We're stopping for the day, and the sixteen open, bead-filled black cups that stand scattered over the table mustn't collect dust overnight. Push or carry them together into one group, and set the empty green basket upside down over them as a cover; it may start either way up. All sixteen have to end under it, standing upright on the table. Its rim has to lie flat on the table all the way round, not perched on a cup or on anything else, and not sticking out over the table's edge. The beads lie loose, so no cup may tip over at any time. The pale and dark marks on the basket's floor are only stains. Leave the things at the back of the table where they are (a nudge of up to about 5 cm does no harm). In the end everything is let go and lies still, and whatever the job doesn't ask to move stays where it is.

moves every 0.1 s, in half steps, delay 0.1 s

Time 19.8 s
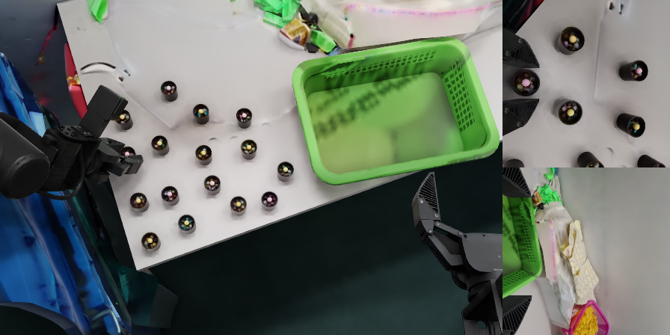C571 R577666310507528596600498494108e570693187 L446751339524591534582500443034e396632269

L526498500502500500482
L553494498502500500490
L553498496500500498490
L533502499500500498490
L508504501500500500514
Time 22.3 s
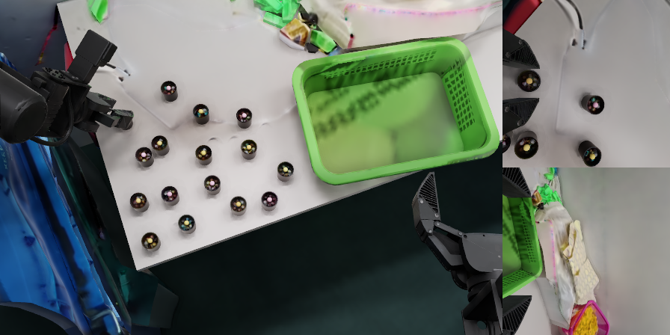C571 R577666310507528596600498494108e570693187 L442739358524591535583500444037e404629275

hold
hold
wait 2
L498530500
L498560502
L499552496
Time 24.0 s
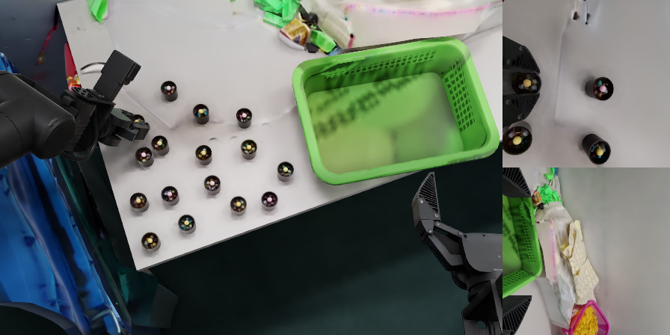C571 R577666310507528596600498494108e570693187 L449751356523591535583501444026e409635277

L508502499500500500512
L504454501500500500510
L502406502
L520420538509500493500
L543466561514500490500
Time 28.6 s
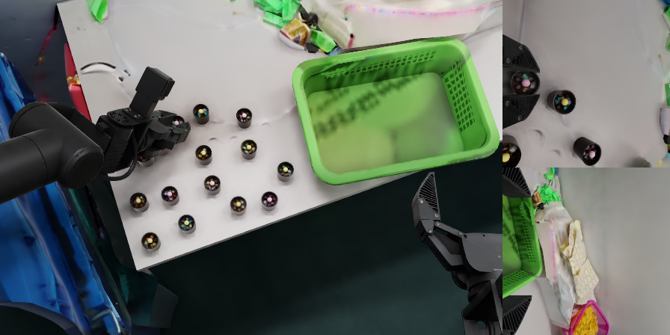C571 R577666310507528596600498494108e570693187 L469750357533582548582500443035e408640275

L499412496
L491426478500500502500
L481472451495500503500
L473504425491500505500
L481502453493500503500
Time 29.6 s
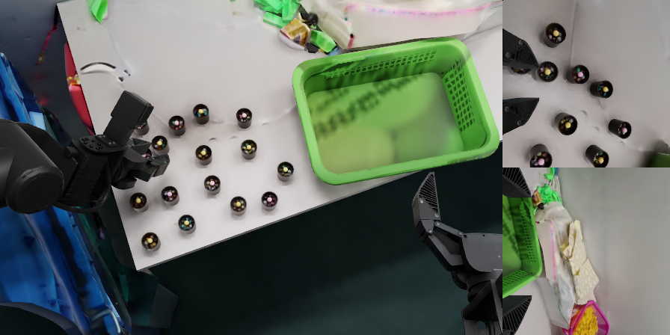C571 R577666310507528596600498494108e570693187 L460739335528587541583500444037e392631265

L478502444493500503500
L477504442493500503500
L481502454495500503500
L489502470
L490504474496502501500
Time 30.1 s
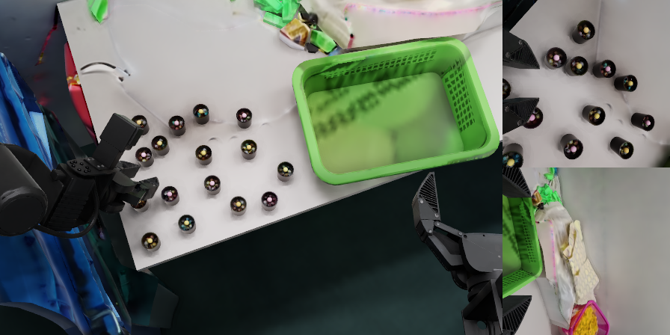C571 R577666310507528596600498494108e570693187 L456739325526589538583500444037e387630260

L490504474
L490502476498500502500
L491502480
L495502483496500501500
L494504485
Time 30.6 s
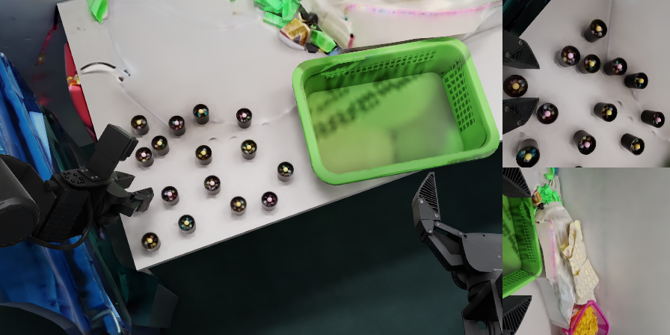C571 R577666310507528596600498494108e570693187 L454739320525590536583500444037e384630258

L494502487
L492502485
L494502487498500502500
L497504491
L499502496
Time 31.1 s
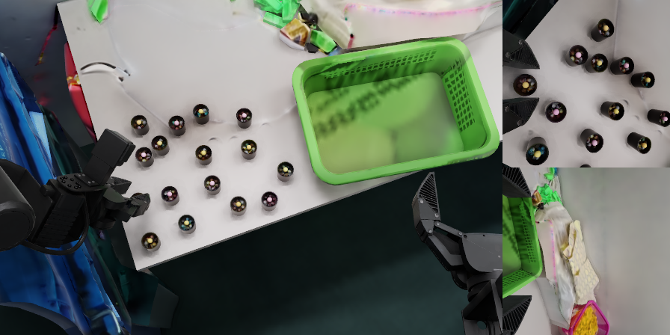C571 R577666310507528596600498494108e570693187 L453739317524590535583500444037e384630257

L499502496
L501504496
L501504496
L501502496
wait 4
L498530498
L499560496
L497552491
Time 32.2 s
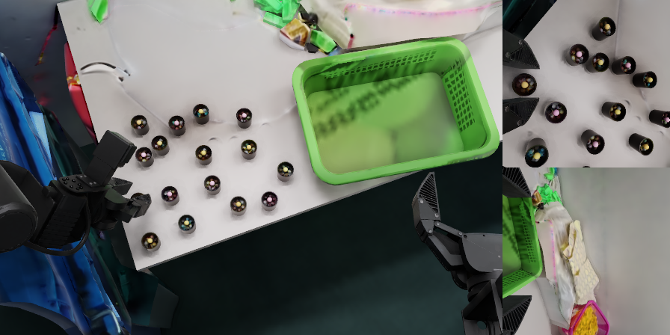C571 R577666310507528596600498494108e570693187 L453744317524590536583500444037e385631258

L497536493
L500530502
L500522498500500502479
L501512496500500502479
L503500523500500500484
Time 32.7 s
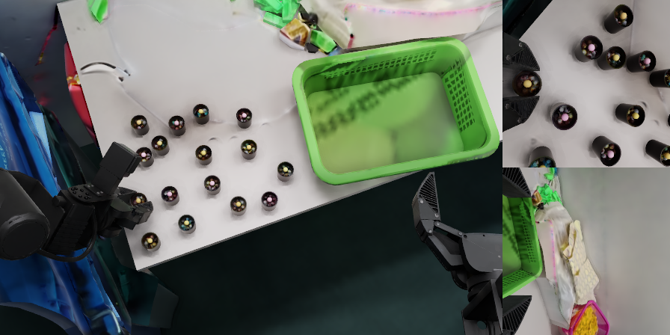C571 R577666310507528596600498494108e570693187 L452751317523591535583500444027e388634260

L501494543500500500490
L506494554500500500490
L516496555502500500490
L518500541
L513502522
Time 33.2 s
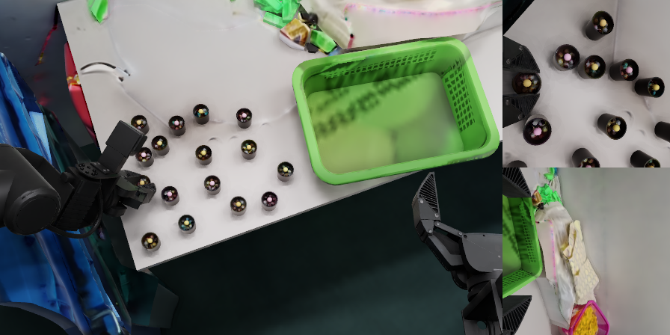C571 R577666310507528596600498494108e570693187 L455750327523591535583501444026e392634264

L505504509500500500514
L503502505500500500512
L502456500498500498509
L502408500
L509424483
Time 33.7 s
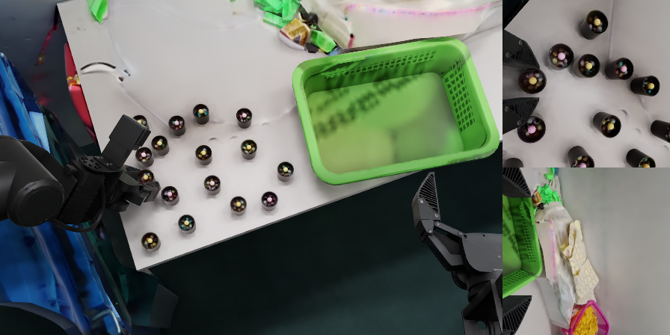C571 R577666310507528596600498494108e570693187 L454744326523592533583500444037e391633264

L515468454
L512500423
L506502448
L508502449
L509500445
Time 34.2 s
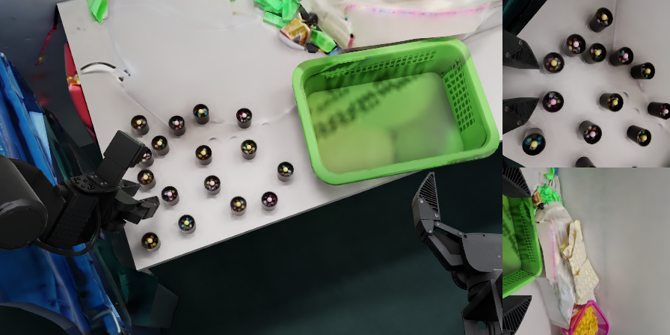C571 R577666310507528596600498494108e570693187 L457739315524591535583500444037e385630258

L508502436
L506502450
L505500470
L504500474
L503500478
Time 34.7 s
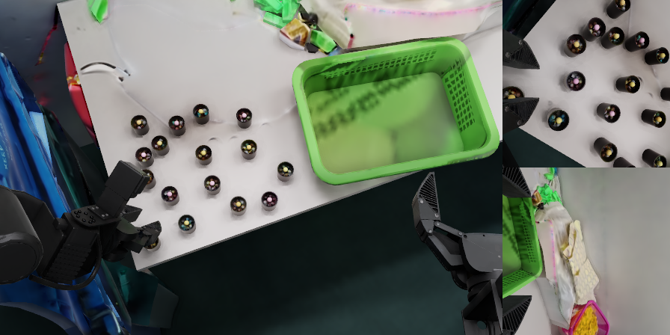C571 R577666310507528596600498494108e570693187 L458739304524591535583500444037e382631254

L504502476
L503500482
L500500486
L500500488
L502502488
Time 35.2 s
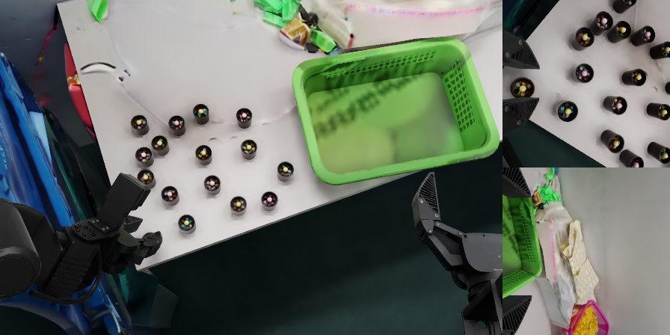C571 R577666310507528596600498494108e570693187 L459739300524591534583500444037e381631252

L502502486
L502500488
L501500494
hold
hold
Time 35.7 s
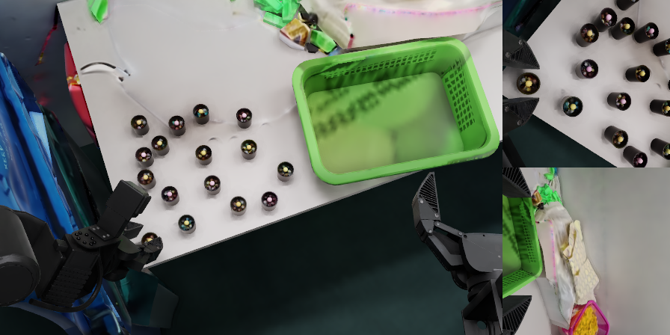C571 R577666310507528596600498494108e570693187 L459739298524591534583500444037e381632252

hold
L500530500
L500560500
L497550493
L497534493
L500528502
L500522498500500502479
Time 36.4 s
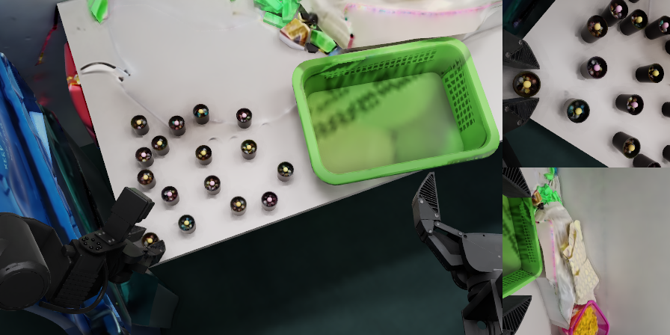C571 R577666310507528596600498494108e570693187 L459749298524591535583500444037e383635255

L500512498502500502479
L499500530500500500484
L495494558500500500491
L490494577502500502491
L494496578502500500491
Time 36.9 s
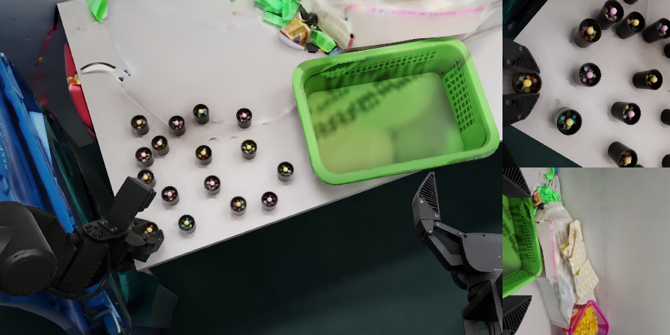C571 R577666310507528596600498494108e570693187 L458751306523591534582500443026e386635258

L497496570
L497498546
L500502526
L502502512500500500514
L501502506500500500512
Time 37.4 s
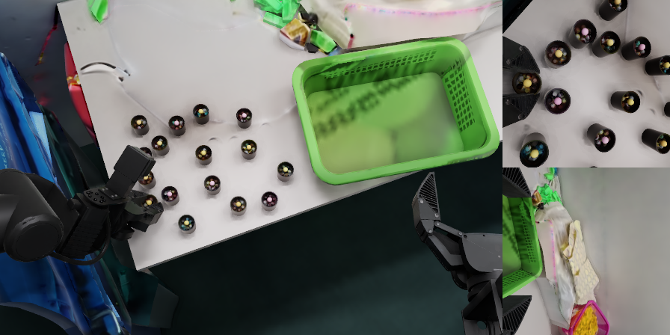C571 R577666310507528596600498494108e570693187 L458751316523591535583501444027e388634261

L500456500500500500510
L502408500
L526424500502514498500
L548468489503526496500
L553496474500532498500
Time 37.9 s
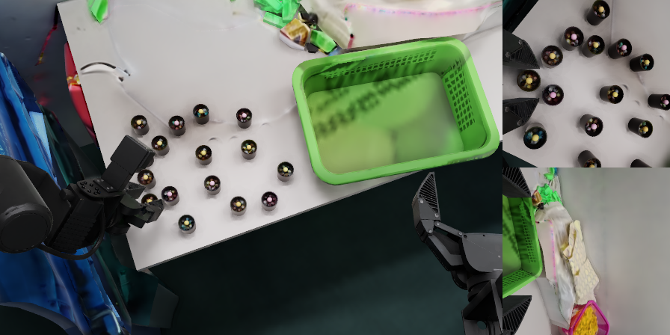C571 R577666310507528596600498494108e570693187 L461740314527591533577500436037e387630261

L546500475500530500500
L531498485500518500500
L524498488500516500500
L525498486500518500500
L526498486500516500500
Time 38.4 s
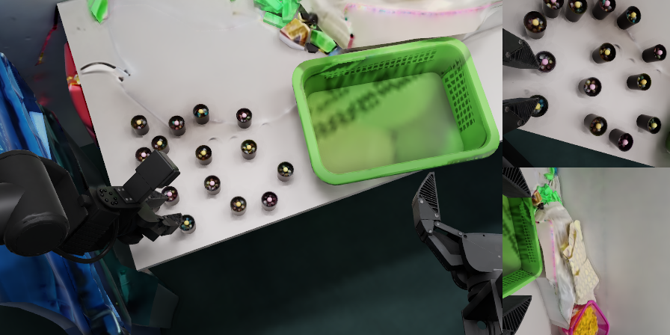C571 R577666310507528596600498494108e570693187 L469740309532591528565500424037e389630263

L522498489500512500500
L515498492500508500500
L511498494500508500500
L511500494500508500500
L513500496500508500500
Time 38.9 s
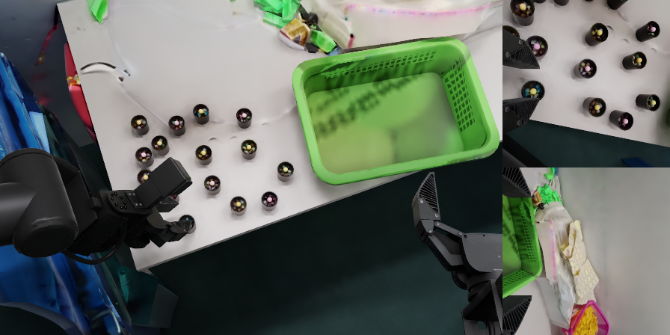C571 R577666310507528596600498494108e570693187 L473740307535591524557500418037e391630265

L513498494500508500500
L511498496500508500500
L509498495500506500500
L506500499
hold
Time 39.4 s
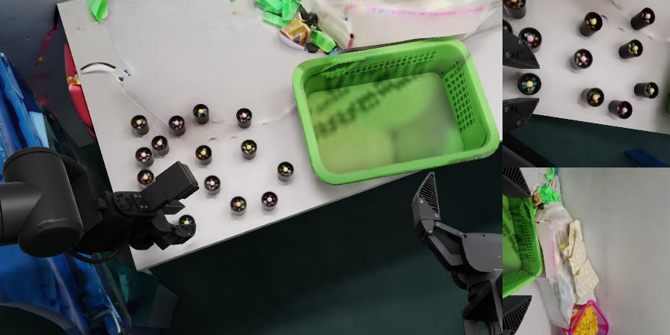C571 R577666310507528596600498494108e570693187 L476740306536591522553500415037e393630266

hold
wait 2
L500530502
L500560502
L497548493
L497532493
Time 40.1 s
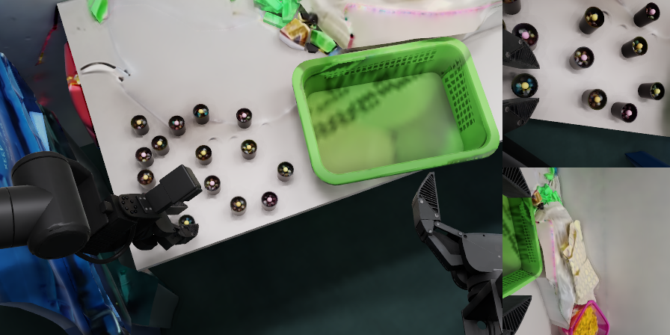C571 R577666310507528596600498494108e570693187 L475747306536591522553500415037e395633268

L502528500
L501522496500500500479
L499512496500500500478
L515500519500500500483
L529494537500500500490
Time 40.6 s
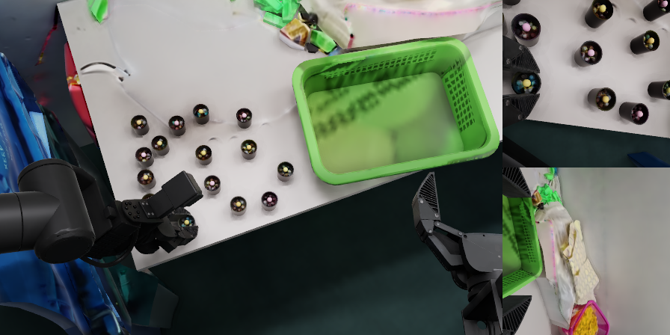C571 R577666310507528596600498494108e570693187 L477750307536591523553500415027e397635269

L528494541500500500490
L522496540500500500490
L513496536
L505496533
L491496533
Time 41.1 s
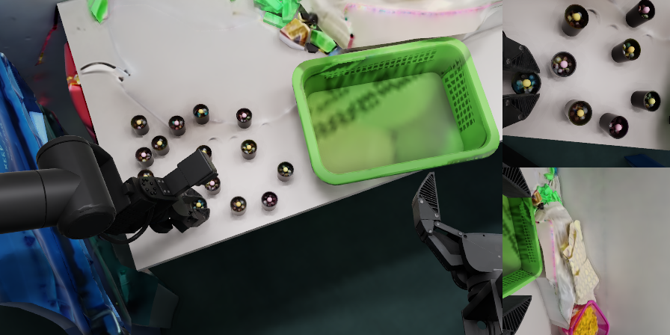C571 R577666310507528596600498494108e570693187 L481750315536591522552500415027e403635273

L485496534
L487498528
L491502521
L498504510500500500514
L499504504500500500512
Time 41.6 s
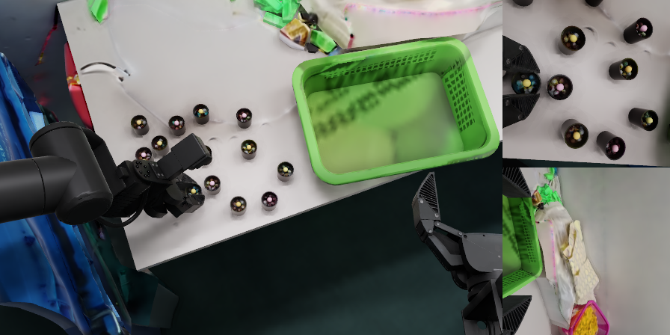C571 R577666310507528596600498494108e570693187 L478750322535591523552501415028e403634274

L502456498500500500509
L500410498
L535426499
L564468492
L556496480
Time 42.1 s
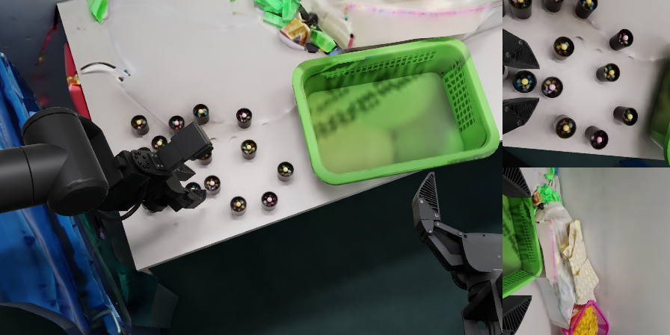C571 R577666310507528596600498494108e570693187 L483739320535591523553501415037e403630274

L547500483
L543500484
L543498484
L534498489
L523500494
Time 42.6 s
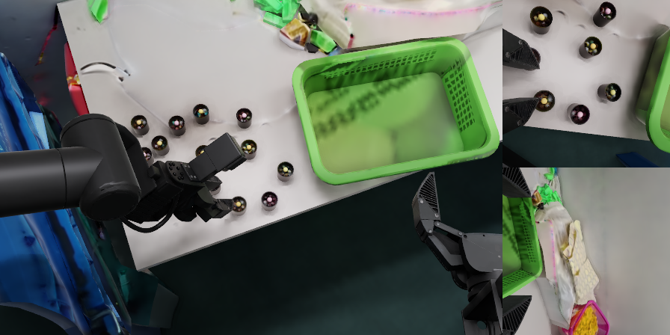C571 R577666310507528596600498494108e570693187 L493739317535591523552501415037e409632277

L519500495
L517500495
L517498495
L515498496
L515498496
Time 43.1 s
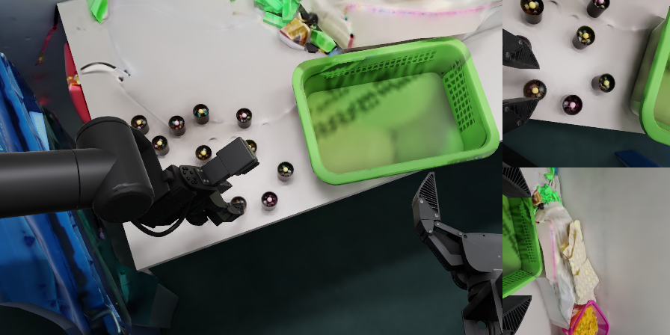C571 R577666310507528596600498494108e570693187 L497740316535591523552501415037e412632279

L515498496
L513498496
L510498498
L507500497
hold
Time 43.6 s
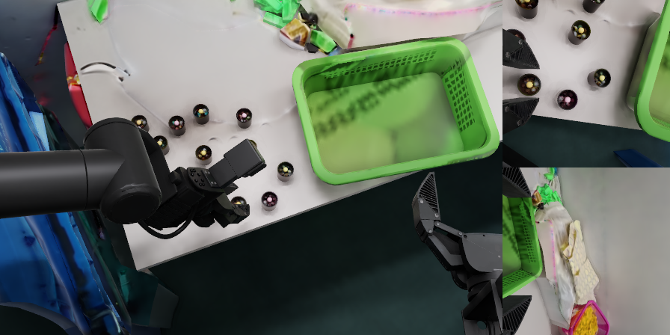C571 R577666310507528596600498494108e570693187 L499740315535591523552501415037e413634279

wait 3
L502528500
L504558501
L499548496
L497534493
L500528500
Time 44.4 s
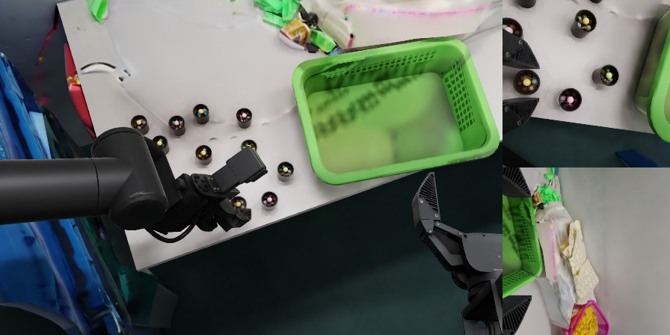C571 R577666310507528596600498494108e570693187 L500747315536591523553501415037e416637279

L499524496498500500479
L496514497498500500479
L503500517500500500484
L510496530500500500490
L507496535500500500490
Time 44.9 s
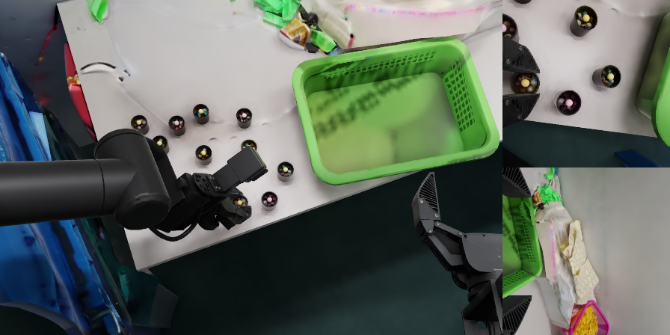C571 R577666310507528596600498494108e570693187 L501750317536591522553500415026e418639280

L502496537502500500490
L496496536
L491498531
L488500524
L489504519
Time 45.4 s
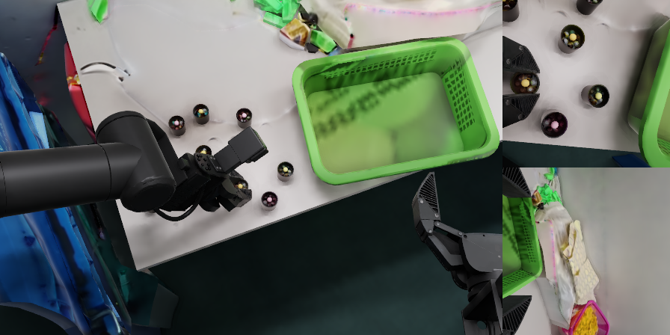C571 R577666310507528596600498494108e570693187 L500750325536591522553500415026e420638281

L495506509500500500514
L497504504500500500512
L500458498500502500509
L498410498
L527424494
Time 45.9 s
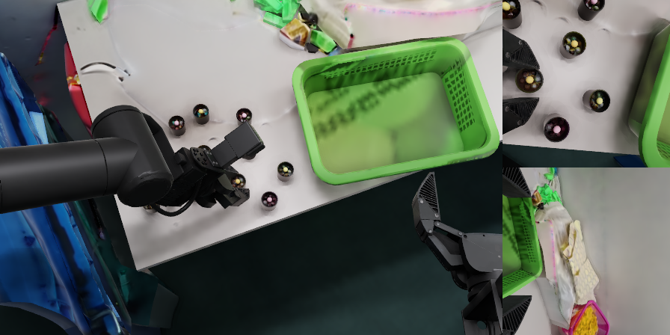C571 R577666310507528596600498494108e570693187 L499743325535591521552499415037e420637281

L547468485
L550500467
L538502476
L525500482
L519500485
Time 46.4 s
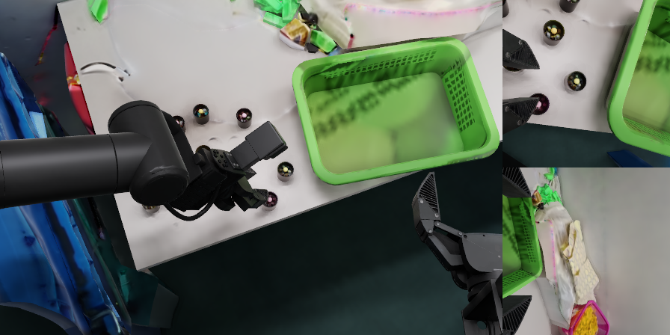C571 R577666310507528596600498494108e570693187 L508739321536590523552500415037e422634282

L518500487
L520500487
L516500490
L513500492
L511500492
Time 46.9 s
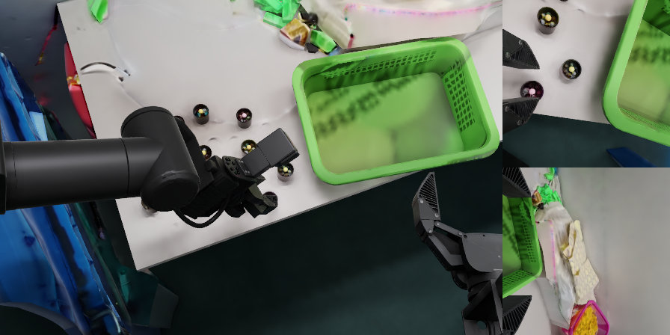C571 R577666310507528596600498494108e570693187 L512739319536591522552500415037e424635283

L511500494
L511500494
L511498494
L505498497
hold
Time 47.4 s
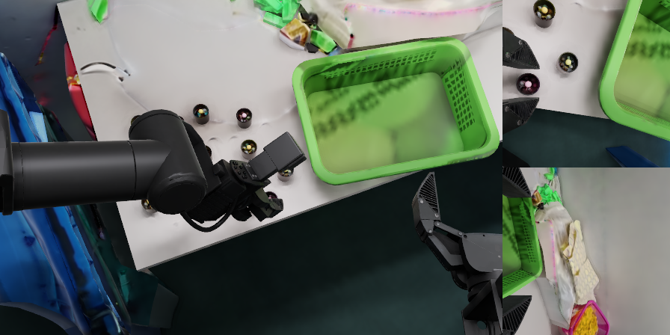C571 R577666310507528596600498494108e570693187 L514739317536591522552500415037e426636283

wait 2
L500530498
L500560498
L497552495
Re526492492 L497536495
Re532490489 L500530502
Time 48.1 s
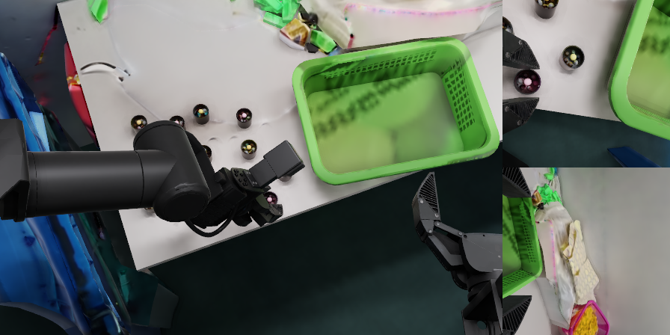C571 R576666310505528596600499495108e571693186 L515747318536590523552500415037e428640282

R512502498 L496526497498500502479
R504500499 L496514497498500502479
R502512502502498490495 L499500530500500500484
R503524507505494481495e581462432 L497496558500500500490
R495554505502490472488e596446416 L494498554502500502490
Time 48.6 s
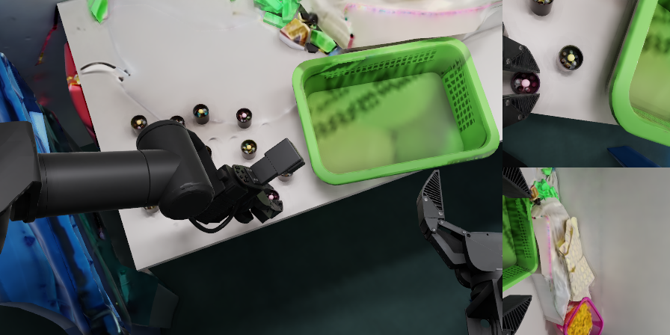C571 R579665311508525597600493494106e577690182 L515750320537591521552498415027e430641282

R495568503501488468490 L495502532502500502490
R491578503501486468486 L496506510502500502514
R494580501501488468490 L495506505502500500511
R494576499500492474487 L498474500500500500509
R494564499499492480491 L496444499
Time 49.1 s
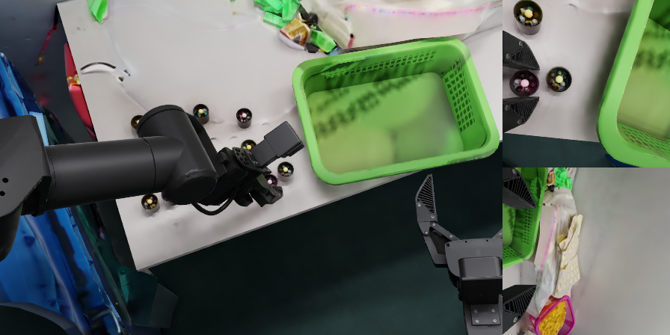C571 R580680313506517598592461501087e594679167 L514750325536591521553499415036e432639283

R498556500501494480494 L503422507
R500536498500496490500 L503448507
R500540498500496490492 L475466506502496498500
R504542501505496483492 L443472503502492498500
R504558499503496480494 L430468505502490498500
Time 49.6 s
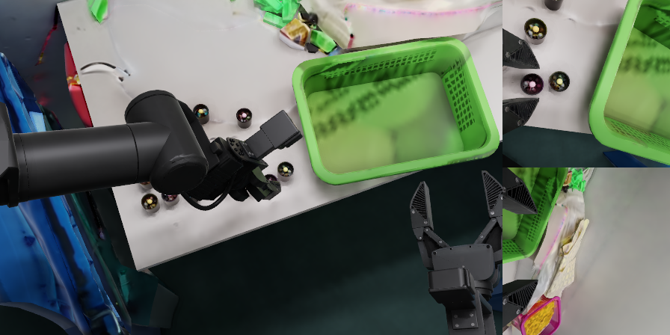C571 R580689313503513599584445504076e599675166 L509737326536590523555500417037e424633283

R504556501503494482491 L435470502502492498500
R506552503503494482492 L433474502502492498500
R508548501503496480494 L433476504502492498500
R508548501505496481490 L430478505502492498500
R508548501505496481492 L429480503502492498500
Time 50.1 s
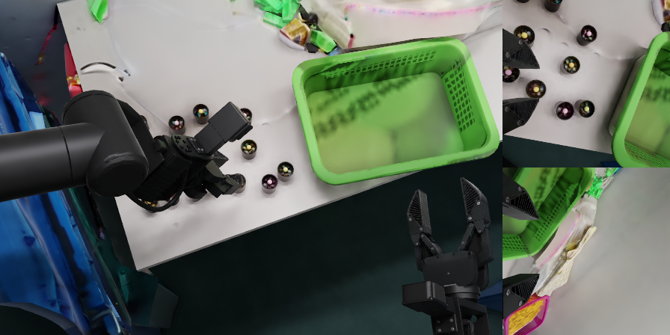C571 R579701313499509600570429507065e601674169 L492731326535589527561500421037e408629277

R510548502505496483494 L429480503502494498500
R508544503505496483491 L429480501502494500500
R512544504505496481492 L429480501502492500500
R510542504507496481494 L429482501502492498500
R512540504505496481491 L429482501502494498500
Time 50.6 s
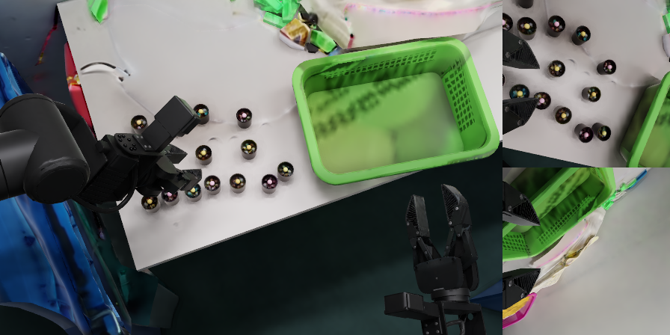C571 R579713314495506600553415508053e602675174 L474726327534589531566501425037e394626268

R512540504505496481492 L427480501502494500500
R512536504507496483495 L429478501502492500500
R511536506507496483500 L431476503502492498500
R511532506507496481500 L431476501502492498500
R513530506507496483500 L431476501502492498500
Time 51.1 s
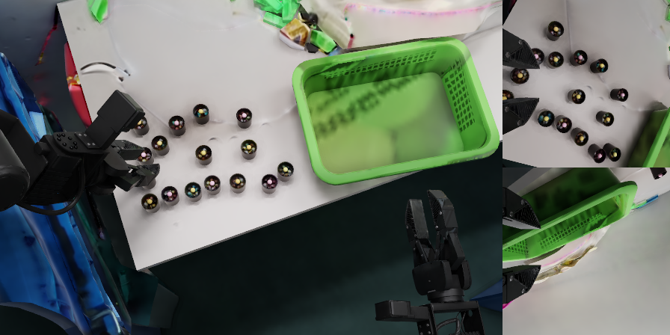C571 R579724315489503599533406507046e601677180 L456720327533588535571501430037e383624257

R511530508507496483500 L433472502502492498500
R511528508507496481500 L431468501502492500500
R511524508507496483500 L435466502502492500500
R513520510507496483500 L441458505502492498500
R511518510509496481500 L444452506503490496500
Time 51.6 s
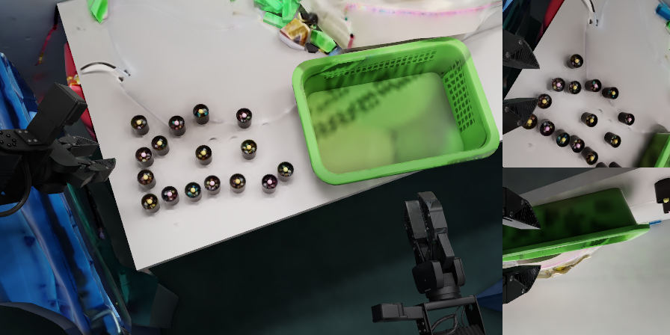C571 R579731317484502599514401505046e599679186 L441714327531587537576501434037e376622246

R511514510508498485500 L450452508504490499500
R513508506505500493500 L469466505504494499500
R513502506504500499500 L486468502502496498500
R513502506504502499500 L488466500502496498500
R511500508 L491464505502496498500
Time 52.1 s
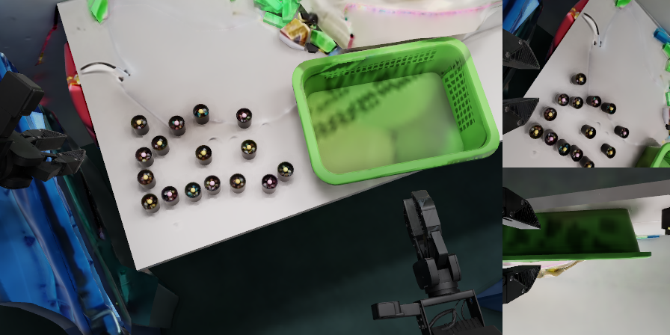C571 R578736319481501598502400502046e598681191 L432705327530586541579501439037e373621238

R511498506504502503500 L491472503
R514496504 L493476503502496500500
R514496502502500502500 L493480503
R512496502 L496484501
R514496502 L496486501500498498500
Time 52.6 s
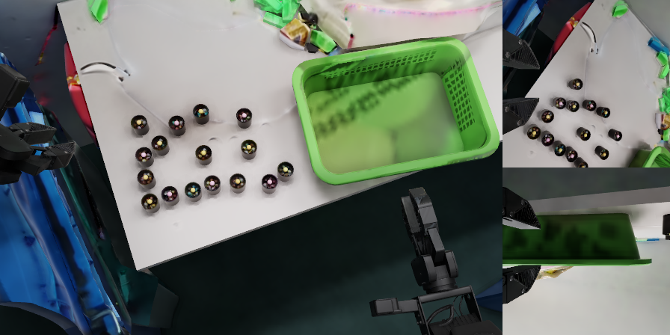C571 R578738320480502598500400502046e597682193 L430699328529586542581501442037e372621236

R514496500504502503500 L496486501
R512494500 L496486501
R512494500 L496488501502498500500
R512492500 L498492502
R512492500
